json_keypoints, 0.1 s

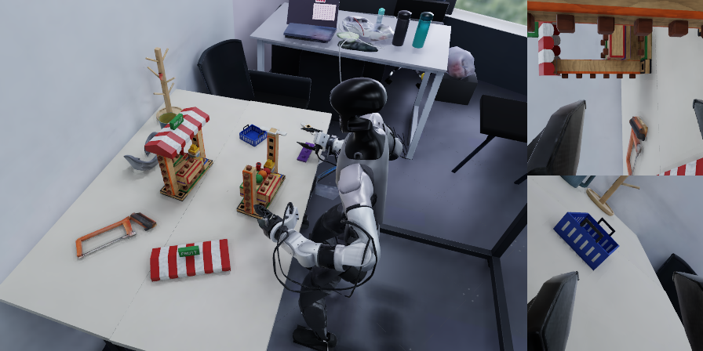R 231 -274 76, 100 -5 6, -8 -73 68, 50. L 252 188 116, 82 -55 -15, -18 0 -98, 57. Camera 13 864 972, 23 -68 -70, -95 -31 0
{"right": {"points": [111.5, -268.2, 69.5, 233.8, -248.8, 52.7, 228.5, -299.9, 100.0]}, "left": {"points": [153.3, 254.7, 134.5, 244.6, 188.4, 78.3, 258.7, 188.3, 153.9]}}

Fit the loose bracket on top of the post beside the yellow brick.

{"right": {"points": [110.4, -284.7, 81.1, 232.7, -288.4, 56.2, 217.9, -348.0, 88.0]}, "left": {"points": [153.7, 257.1, 134.1, 245.7, 192.1, 77.4, 259.8, 191.8, 153.3]}}
